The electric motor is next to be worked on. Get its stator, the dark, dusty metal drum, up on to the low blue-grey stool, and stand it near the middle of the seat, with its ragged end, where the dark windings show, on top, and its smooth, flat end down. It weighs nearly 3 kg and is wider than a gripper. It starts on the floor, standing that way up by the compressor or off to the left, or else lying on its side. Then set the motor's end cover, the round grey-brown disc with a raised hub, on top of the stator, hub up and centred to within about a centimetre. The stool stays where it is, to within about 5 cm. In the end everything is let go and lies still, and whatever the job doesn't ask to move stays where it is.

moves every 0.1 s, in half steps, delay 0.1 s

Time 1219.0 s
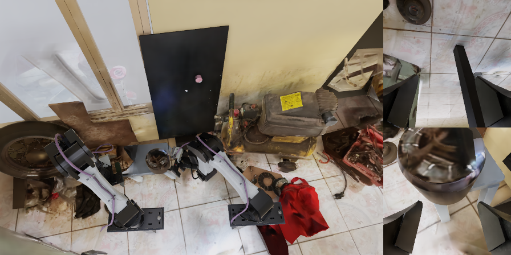C562 R471801356410536526528500596086 L407779318505600507594493532087

R525546477493502487500 L429560505506486523500
R524552482492502485500 L438580490500490516500
R523554484490502486500 L440588484497492513500
R524562480488500484500 L445592476495496512500
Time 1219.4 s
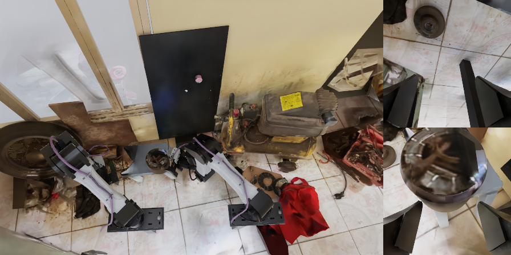C562 R468800357410533529529497596086 L400788318500600510592496539087

R527570477486500483500 L448592473495500512500
R526572479484500485500 L452590472494502510500
R523572484486502485500 L461586466494502510500
R523572486486502485500 L469578466494504508500
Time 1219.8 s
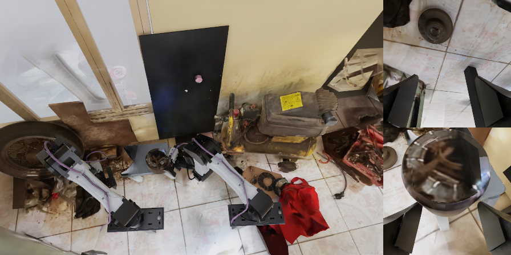C562 R466801356410535526527498596087 L395799315500600509592497540087

R528572489488504486500 L474570469496506507500
R533572490488506486500 L478564470496506507500
R536572489490506486500 L484550475496504507500
R536572489490506484500 L489546478496504507500
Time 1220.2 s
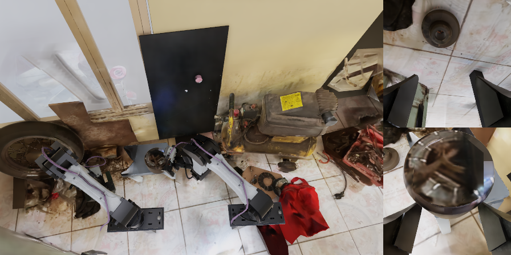C562 R464801357410534525527500596088 L392806313500600508592497539087

R536572489490506484500 L492544477496504507500
R536574489490506484500 L492544477496504507500
R536574487490506484500 L496544474495502505500
R536574487490506484500 L494542475495502505500
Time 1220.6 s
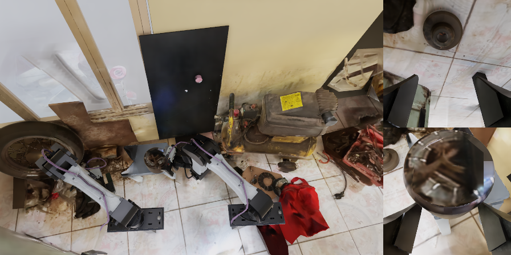C562 R463801357409534525527500596088 L392809312500600508593497537087

R538576487490506484500 L494542475495502505500
R538576487490506484500 L494542477495502505500
R540576486490506484500 L499536478495502505500
R541576484490506484500 L499532480495502505500
